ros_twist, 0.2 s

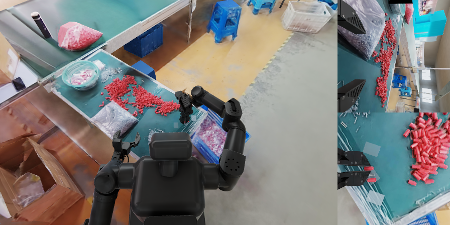R 486 -124 35, 0 0 -100, 33 -94 0, 11. L 375 243 113, 95 -11 -28, -12 -99 -2, 108. Camera -198 11 1196, 55 -2 -84, -1 -100 1

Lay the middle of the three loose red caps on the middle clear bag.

right_twist: {linear: {x: -0.008, y: -0.017, z: -0.018}, angular: {x: 0.00, y: 0.00, z: 0.24}}
right_gripper: {position: 0.005}
left_twist: {linear: {x: 0.000, y: 0.000, z: 0.000}, angular: {x: 0.00, y: 0.00, z: 0.00}}
left_gripper: {position: 0.108}
